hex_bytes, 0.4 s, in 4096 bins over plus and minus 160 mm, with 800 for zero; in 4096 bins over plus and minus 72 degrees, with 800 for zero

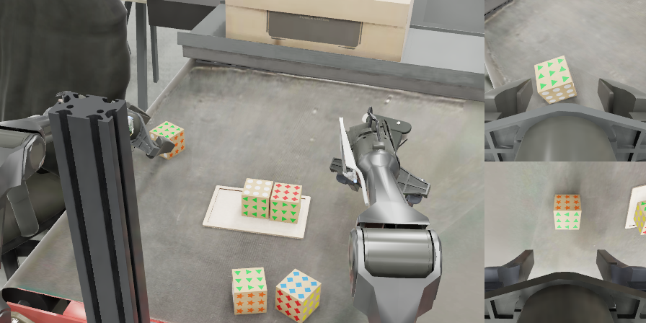R 243 743 929, 27 82 51, -89 1 45, 86. L -188 830 1242, 55 58 60, 60 22 -77, 85. Camera 913, 0 59 81, 100 0 0

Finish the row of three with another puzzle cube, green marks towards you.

8008008008008008000007E27728048597F8701000
